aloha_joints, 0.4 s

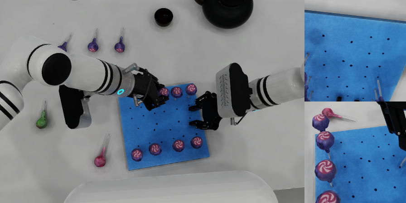R joints 27 95 -125 -64 -90 -53 100, 317 -101 24, 6 58 -81, 100 -10 1, 31. L joints -45 -108 120 69 -68 -57 -136, 359 -24 86, 11 -57 -81, 98 20 -1, 22. Camera 103 20 774, 33 -3 -94, -8 -100 0
[-0.787, -1.879, 2.098, 1.198, -1.191, -0.990, -2.376, 0.36, 0.476, 1.663, -2.189, -1.114, -1.565, -0.918, 1.739, 0.50]

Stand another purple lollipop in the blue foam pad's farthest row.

[-0.785, -1.885, 2.097, 1.175, -1.198, -0.982, -2.353, 0.20, 0.476, 1.663, -2.193, -1.108, -1.569, -0.920, 1.739, 0.49]
